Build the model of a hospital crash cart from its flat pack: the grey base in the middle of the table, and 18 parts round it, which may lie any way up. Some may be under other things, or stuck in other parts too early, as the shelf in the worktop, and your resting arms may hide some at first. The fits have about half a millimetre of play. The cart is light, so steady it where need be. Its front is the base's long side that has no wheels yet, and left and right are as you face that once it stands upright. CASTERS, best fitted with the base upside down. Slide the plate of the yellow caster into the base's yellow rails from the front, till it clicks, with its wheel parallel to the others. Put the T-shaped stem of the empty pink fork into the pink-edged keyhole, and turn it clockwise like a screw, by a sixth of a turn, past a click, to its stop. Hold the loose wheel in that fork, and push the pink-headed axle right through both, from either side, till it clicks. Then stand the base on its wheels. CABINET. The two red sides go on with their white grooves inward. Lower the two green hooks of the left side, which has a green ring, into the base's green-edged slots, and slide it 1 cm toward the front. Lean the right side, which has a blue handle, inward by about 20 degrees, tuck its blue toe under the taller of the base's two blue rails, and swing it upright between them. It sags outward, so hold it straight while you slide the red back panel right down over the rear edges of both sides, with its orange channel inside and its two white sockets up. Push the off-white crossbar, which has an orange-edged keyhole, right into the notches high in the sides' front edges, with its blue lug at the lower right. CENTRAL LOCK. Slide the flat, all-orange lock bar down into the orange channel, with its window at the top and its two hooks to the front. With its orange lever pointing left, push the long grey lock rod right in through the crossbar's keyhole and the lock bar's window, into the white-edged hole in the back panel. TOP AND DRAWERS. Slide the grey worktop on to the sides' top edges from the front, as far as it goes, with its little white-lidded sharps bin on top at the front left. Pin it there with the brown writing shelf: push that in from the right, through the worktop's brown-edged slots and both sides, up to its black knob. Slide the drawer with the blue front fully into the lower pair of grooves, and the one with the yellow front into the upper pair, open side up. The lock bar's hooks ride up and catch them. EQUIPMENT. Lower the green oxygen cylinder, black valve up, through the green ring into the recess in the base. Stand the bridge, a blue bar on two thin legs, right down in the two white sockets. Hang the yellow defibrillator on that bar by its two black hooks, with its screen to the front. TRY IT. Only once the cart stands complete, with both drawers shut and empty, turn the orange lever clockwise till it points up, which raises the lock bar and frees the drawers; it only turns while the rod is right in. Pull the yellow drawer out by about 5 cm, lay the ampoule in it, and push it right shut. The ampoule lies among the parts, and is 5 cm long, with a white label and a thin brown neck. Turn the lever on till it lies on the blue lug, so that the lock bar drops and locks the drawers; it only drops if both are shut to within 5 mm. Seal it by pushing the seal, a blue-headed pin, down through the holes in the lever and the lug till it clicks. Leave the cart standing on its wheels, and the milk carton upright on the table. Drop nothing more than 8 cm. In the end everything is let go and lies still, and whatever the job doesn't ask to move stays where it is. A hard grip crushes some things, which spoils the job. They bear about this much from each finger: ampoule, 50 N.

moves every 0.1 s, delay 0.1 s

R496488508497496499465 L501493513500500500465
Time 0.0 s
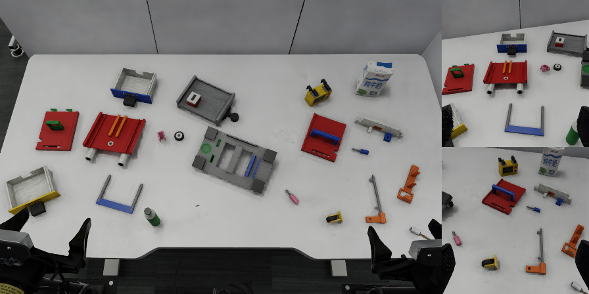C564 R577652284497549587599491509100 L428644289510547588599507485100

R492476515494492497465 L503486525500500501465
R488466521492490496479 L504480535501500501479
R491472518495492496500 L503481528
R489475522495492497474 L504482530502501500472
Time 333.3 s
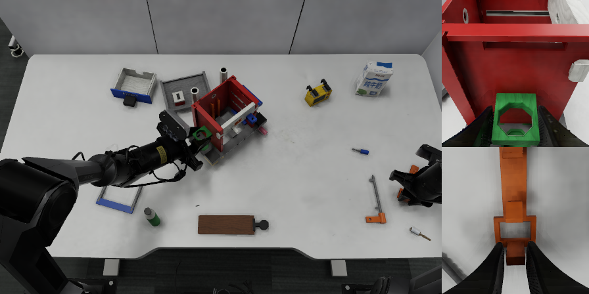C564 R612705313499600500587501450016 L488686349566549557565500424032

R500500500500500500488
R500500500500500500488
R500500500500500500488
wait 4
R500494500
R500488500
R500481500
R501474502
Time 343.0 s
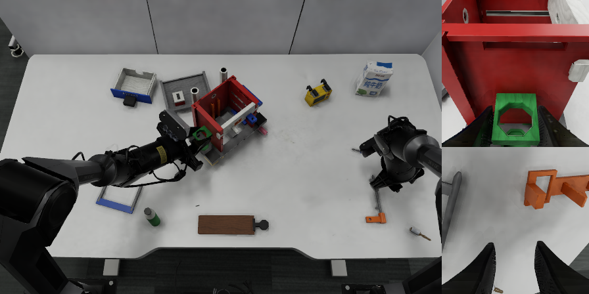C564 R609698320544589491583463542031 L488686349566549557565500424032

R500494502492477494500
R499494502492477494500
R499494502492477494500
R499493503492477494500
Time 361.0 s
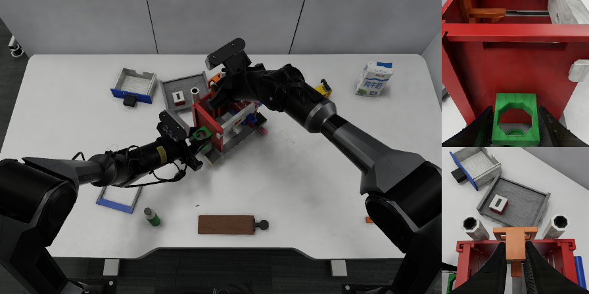C564 R497659366454571553576500565013 L488686349566549557565500424032

R500511499
R501511499
R501512499
R500512499
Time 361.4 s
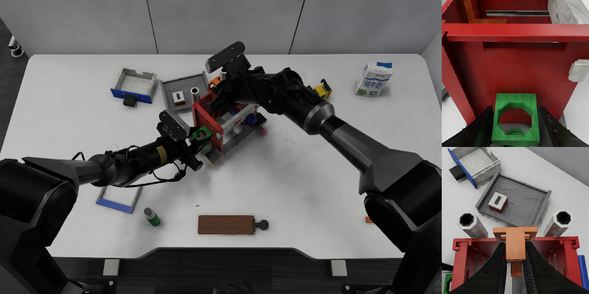C564 R497661366454571553576500565013 L488686349566549557565500424032

R500512499
R500512499
R500511499
R501511499
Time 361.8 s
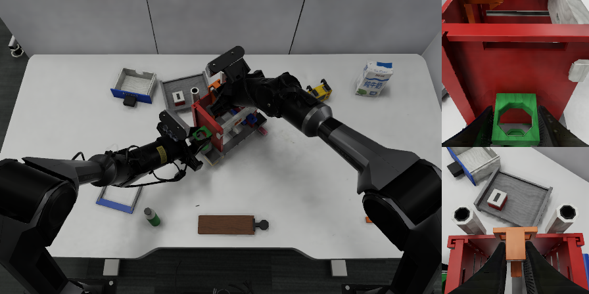C564 R497664366454571553576500565013 L488686349566549557565500424032

R501512499
R500512499
R500512499
R501511499
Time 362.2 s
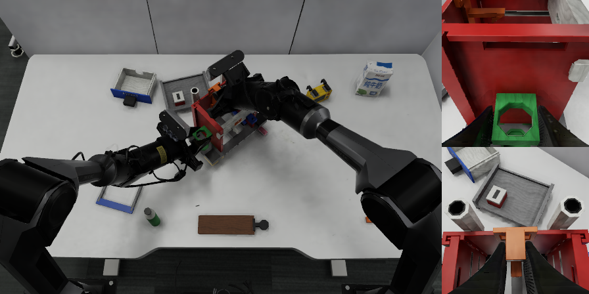C564 R497668366454571553576500565013 L488686349566549557565500424032

R501511498
R501511498
R500512499
R500512499
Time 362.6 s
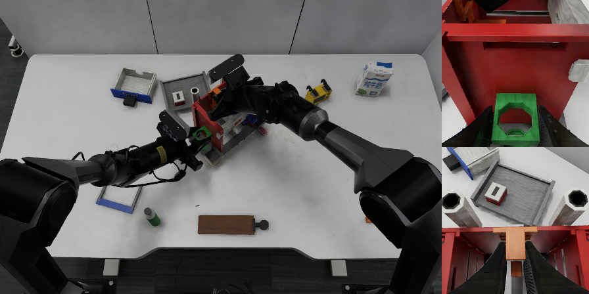C564 R497670366454571553576500565013 L488686349566549557565500424032

R500512499
R500511498
R501510498
R501509498498499499490
